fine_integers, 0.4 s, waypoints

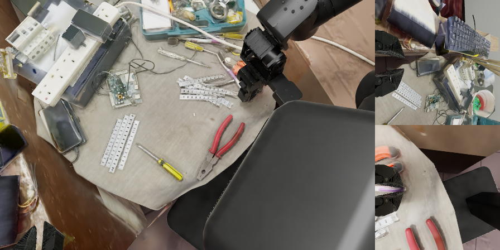R 164 -280 18, -14 4 -99, 35 94 -1, 8. L 347 279 242, 67 -38 -64, -50 -87 0, 22. Camera 172 29 779, 12 -16 -98, -81 -59 0
16384,-27966,1838,-5355,-29455,-242,767,34716,27935,24168,25737,-6901,12051,2202

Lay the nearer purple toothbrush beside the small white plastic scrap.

16677,-27779,3613,-5424,-29537,-392,0,34718,27928,24186,25736,-6903,12052,2184
